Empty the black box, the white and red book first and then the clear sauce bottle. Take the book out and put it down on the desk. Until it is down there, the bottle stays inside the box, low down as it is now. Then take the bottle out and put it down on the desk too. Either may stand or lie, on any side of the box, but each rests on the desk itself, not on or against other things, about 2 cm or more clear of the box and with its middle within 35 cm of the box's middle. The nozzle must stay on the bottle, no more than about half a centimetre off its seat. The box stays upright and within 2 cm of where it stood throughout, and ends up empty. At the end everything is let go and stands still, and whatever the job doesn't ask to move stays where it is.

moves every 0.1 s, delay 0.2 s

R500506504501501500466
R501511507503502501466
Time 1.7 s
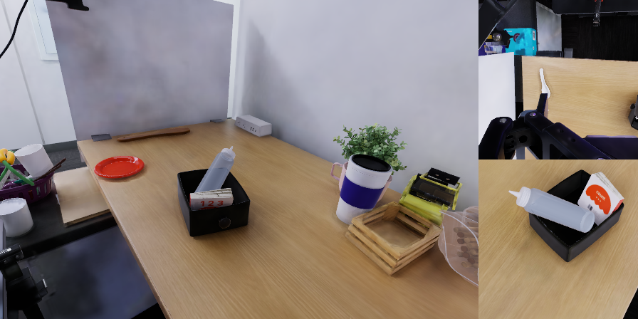C527 R484468293510596473438527574087e381412242

R502524515506504502469
R503534522509507503479
R503537523509507503490
R503540525510508504500
R503540526511509504500
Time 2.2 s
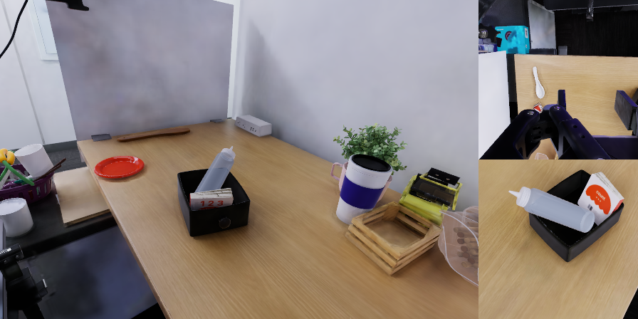C527 R484473296508597476439524576054e382411243

R503542528512509504500
R502531521509507503500
R501532522509508503500
R501533524510508503500
R502538528512509503500
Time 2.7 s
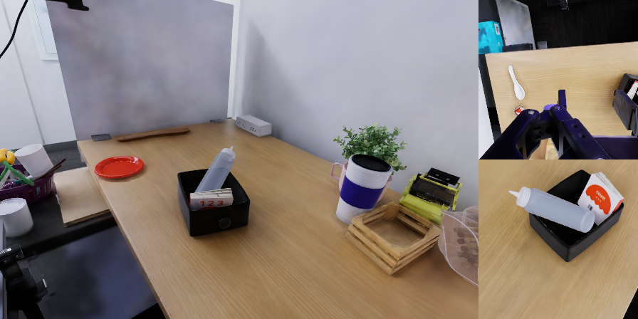C527 R487489305502599487446512583053e387409246

R501530522509507503500
R501532522509507503500
R502533524510508503500
R502538527511509504500
R501530521509507503500
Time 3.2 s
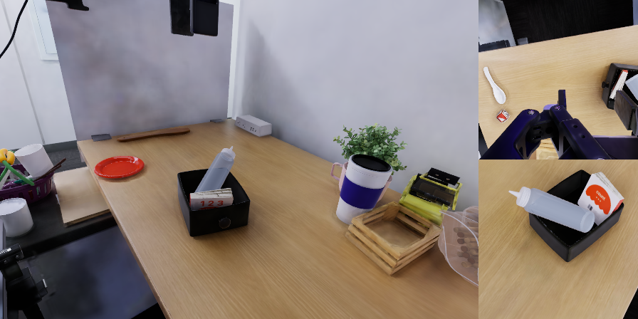C527 R488501313499600497452502588053e392408248

R502532522509508504500
R503533524510508504500
R503537528511509504500
R502530521508507503500
R503532522508507503500
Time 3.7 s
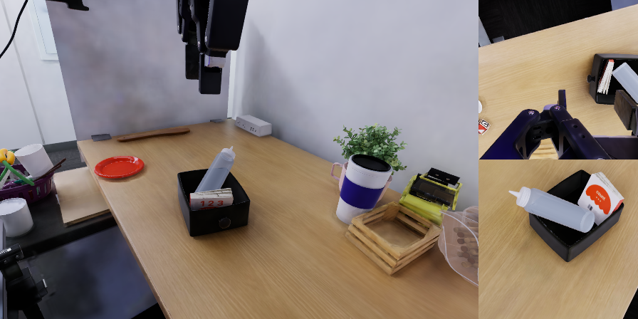C527 R489513321496599509460490591053e398407252

R504533524509507503500
R504537527511508503500
R503531520508505503500
R504533520508505503500
R505534522509505503500
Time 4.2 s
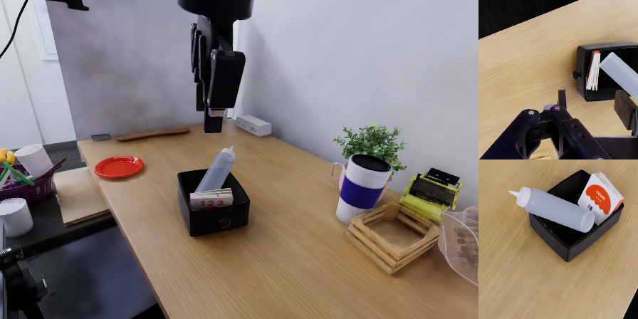C527 R490526329494598520470479593053e406407258

R506538525510506503500
R505531519507504502500
R505534518505503501500
R505534520505502500500
R506534523505502500500
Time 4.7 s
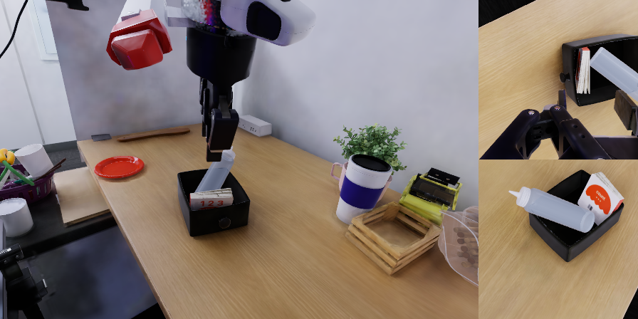C527 R491537336492595529477470592053e414408265

R506530521504502500500
R507527519
R507523518
R507519516
R506516515
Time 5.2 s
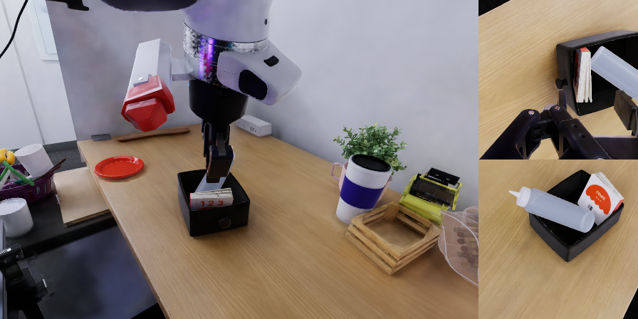C527 R491550341492594533480466592053e422411274

R505513513
R505509511
R505507511
R505507511
R504507511
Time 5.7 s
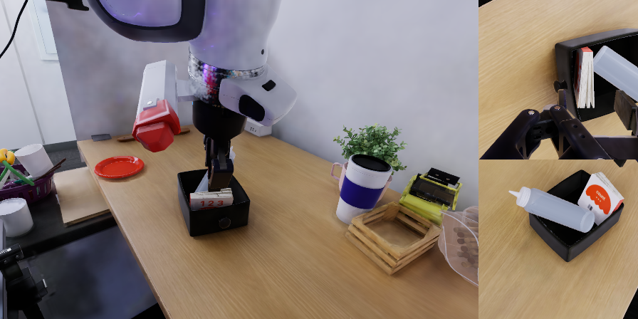C527 R491556344492594533481466592053e427414280

R504508510
R504506509
R504504508
R504501507
R504500506
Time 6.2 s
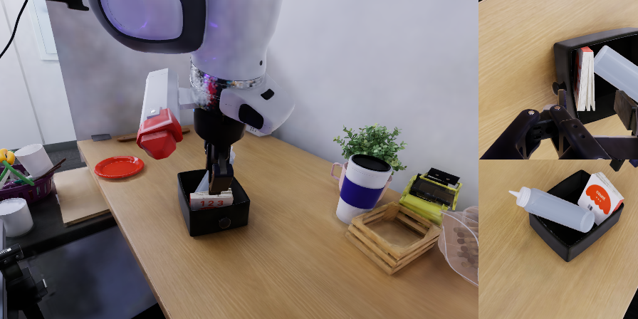C527 R492558345492594533480466592053e428415282

R504499506
R503499506
R503499506
R503499506
R503499506
R503499506
R503500505
R502500503
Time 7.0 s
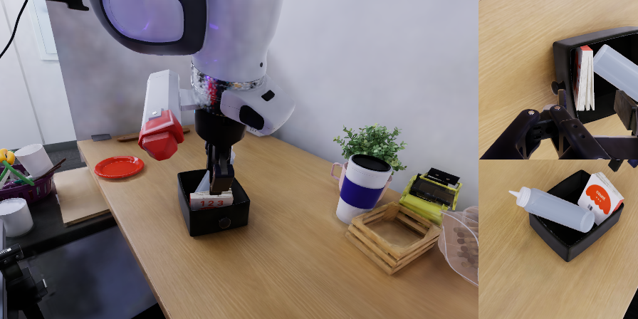C527 R492558346492594534480465592053e429415282

R501501501
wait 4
R504503503
R507507505
R515517512500499500500
R522527518500498501500
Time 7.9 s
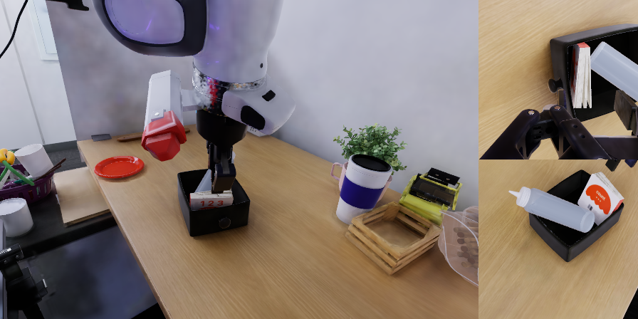C527 R493558347493594535480465591053e429415283

R520525515
R518529515
R515531515
R511527513
R508523511
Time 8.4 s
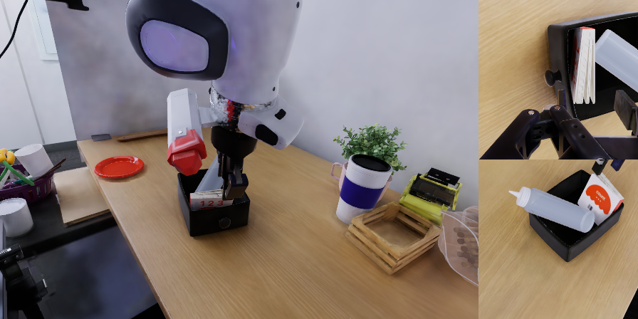C527 R498566352492594534478465591053e436421289

R506514506
R505506503
R504501501501500500460
R504498500501500500460
R503498499501500500460
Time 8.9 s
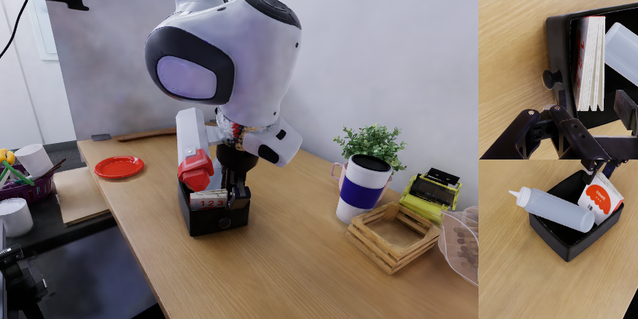C527 R499573355492594534478465591052e440426294

R502498499501500500460
R502498499501500500469
R502498499501500500475
R502498498501500500475
R502498498501500500475
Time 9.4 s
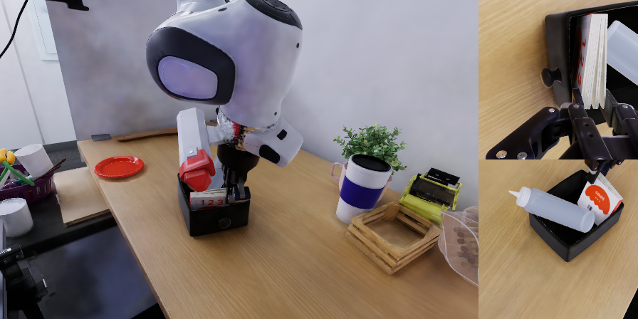C527 R500573355492594534478465591025e441426294

R502498498
R501498498
R501498498
R501498498
R501494499497501499490
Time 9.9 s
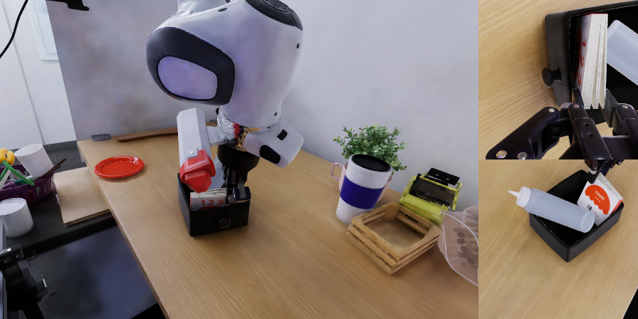C527 R500573355492593535478464591025e441426294

R501490499494501499490
R500477500488500497490
R499464501483500496490
R497446500483501496490
R494434498486502497490
R494440493490502499490
R495450488492502500490
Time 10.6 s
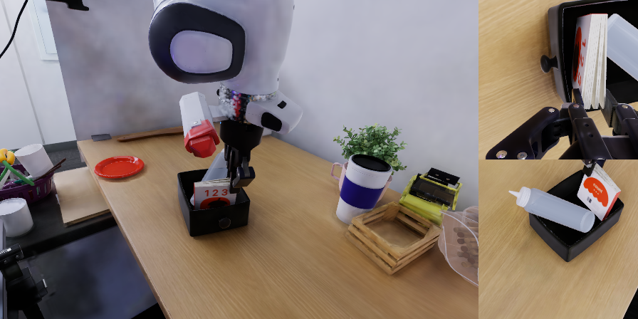C527 R502568357496597522475478594025e436424296

R496469485494502501490
R495483485495502501490
R494493486495502501490
R494496487496502501490
R493496488496501501490
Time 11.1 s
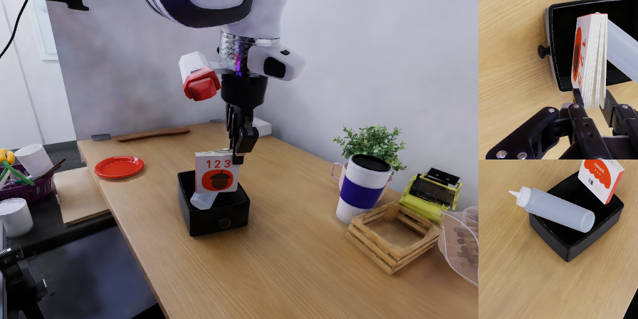C527 R502552358498599516475484596025e428418290

R494496488496501501490
R494495488496501501490
R494495488496501501490
R494495488496501501490
R494495488496501501490
R495495489496501501490
R495495491497501501490
R496495493
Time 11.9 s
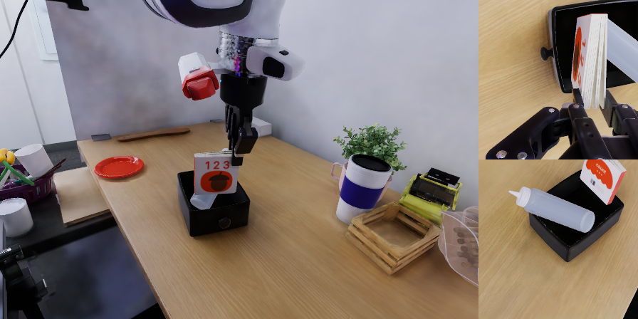C527 R501552357498599514476486596025e428418290

R496495495
R497496495
R497496496
R497496496
R498496491
R499496485498501500490
R502497472496501499490
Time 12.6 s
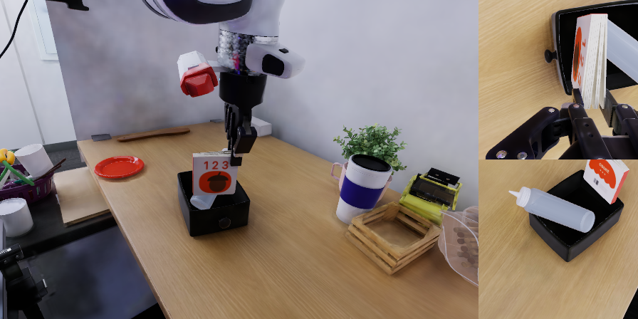C527 R501552356498599512476487596025e428418289

R504497460493500499490
R503497465494500499490
R503503464494500499490
R503509463494500499490
R503513463494500498490
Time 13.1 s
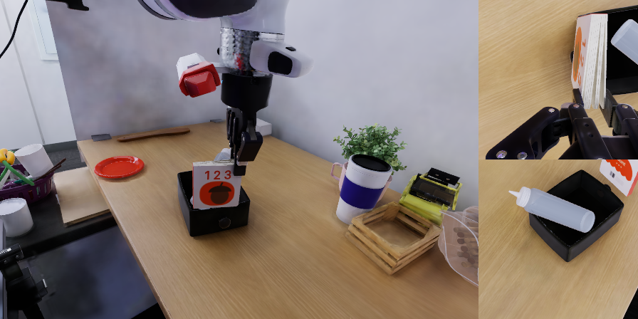C527 R503552346499600506476494597025e427417287

R503525472496500498490
R503532483
R504537491
R505532496
R506531500
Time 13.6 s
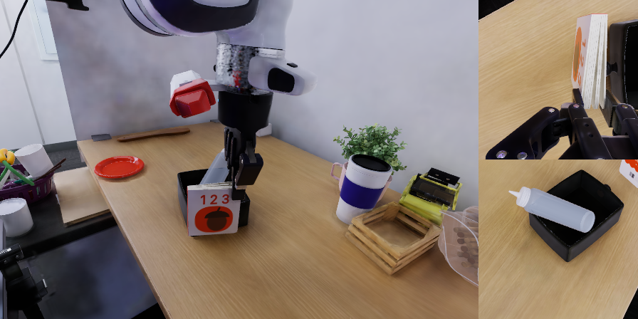C527 R502557335499600500477500597025e428416286

R506528503
R506526504
R506522505
R507520505
R507517506
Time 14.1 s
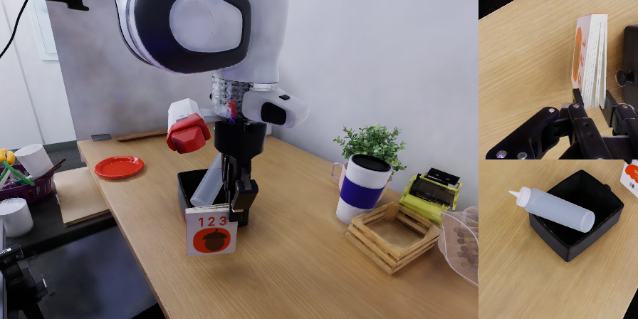C527 R502567333500600498477502597025e431420291

R508516506
R508513506
R508513506
R508514506
R508514507
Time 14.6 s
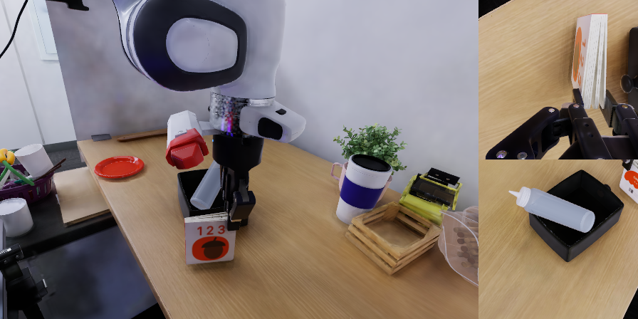C527 R501571332500600498477502597025e433422293

R508512507
R508509506
R508507506
R508506506
R508506506
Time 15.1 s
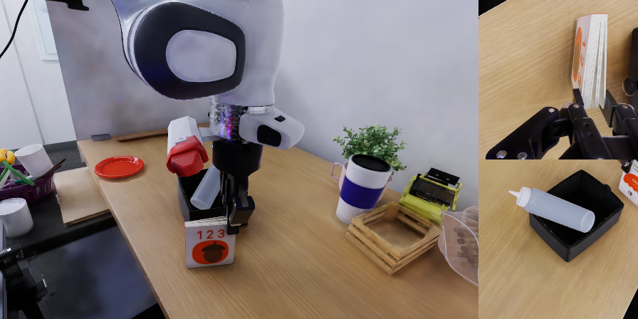C527 R501573333500600498477502597025e434423295

R508506506
R507506505
R505505503
R502505502
R500504502
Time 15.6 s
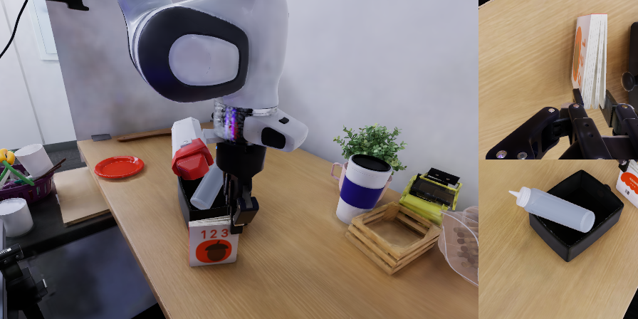C527 R503574333500600500476500597024e435424295

R500504502
R499504502
R499504501499500500529
R499504501499500500529
R499504501499500500529
R499504501499500500521
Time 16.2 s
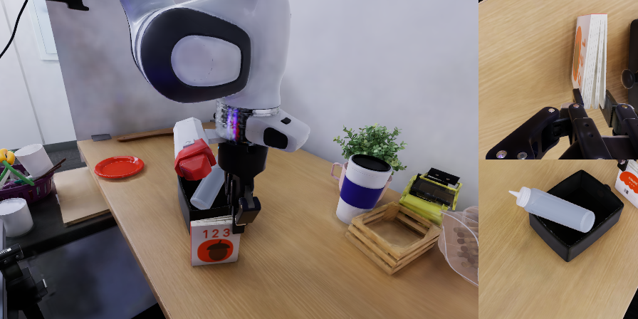C527 R504574334501600501476500597028e436424295

R499502501499501500511
hold
hold
hold
hold
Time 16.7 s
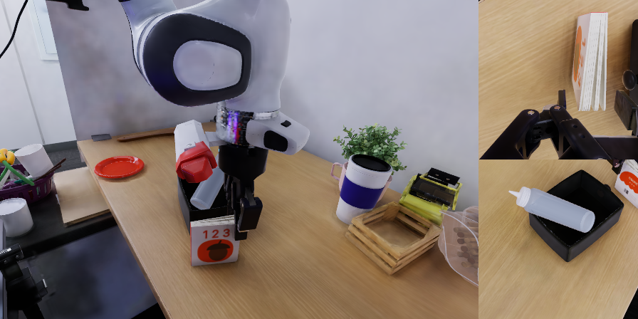C527 R504575334500600500476500597054e436425296

hold
hold
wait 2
R500494497
R501488497
R500470498499498501500
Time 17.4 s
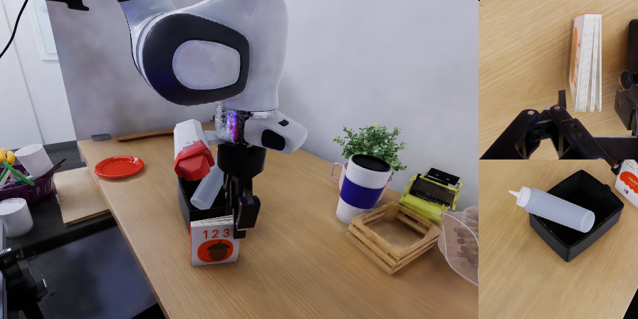C527 R503575335501600500477500597054e435424296

R498453498499496502500
R496436505498491503522
R494426510497486505522
R491440523496483506520
R490457532495481506510
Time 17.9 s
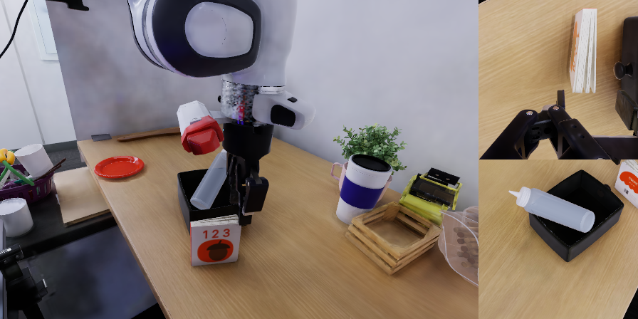C527 R505565336499600498473502596061e432421293

R491477532495482505500
R492491536495481505500
R495498538494480505500
R498501537494481505500
R500502540493480505500
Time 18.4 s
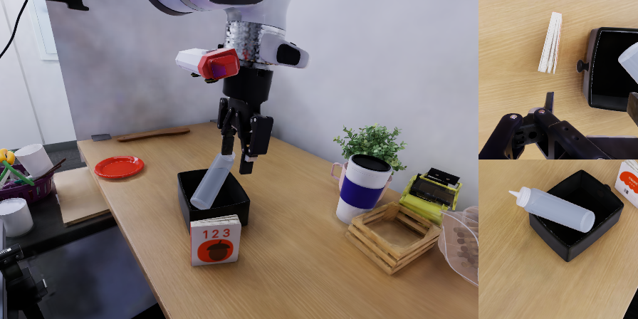C527 R501550348493600494455502589076e429419290

R501502543493480505500
R502501540494481505500
R502501542494480505500
R502501544493480506500
R503500541494481505500
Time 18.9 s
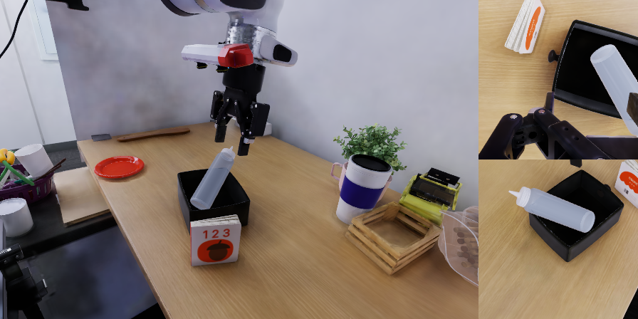C527 R499550362489599488439503579076e431424299

R503500544494480505500
R503501545494479505500
R503501542494481505500
R504502541494482505500
R505503537495483504500
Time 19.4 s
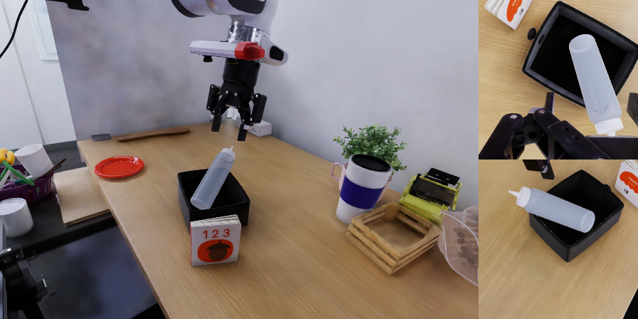C527 R497549377486597480423503564076e435434309

R506503533495484504500
R507503526496487503500
R506507517497490502500
R506511510498492501500
R505512505498494501500
